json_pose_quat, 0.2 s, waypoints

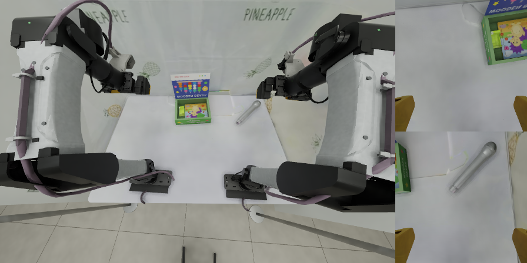R 277 -276 312, 47 0 -88, 0 -100 -1, 94. L 273 266 315, 47 -2 -88, -3 -100 1, 94. Camera -72 -8 624, 49 3 -87, 6 -100 -1
{"right": {"position": [0.277, -0.276, 0.312], "rotation": [0.003, -0.970, 0.002, -0.244], "gripper": 0.094}, "left": {"position": [0.273, 0.266, 0.315], "rotation": [0.010, 0.970, -0.011, 0.243], "gripper": 0.094}}

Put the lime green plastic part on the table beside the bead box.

{"right": {"position": [0.280, -0.268, 0.310], "rotation": [0.008, -0.969, -0.016, -0.245]}}
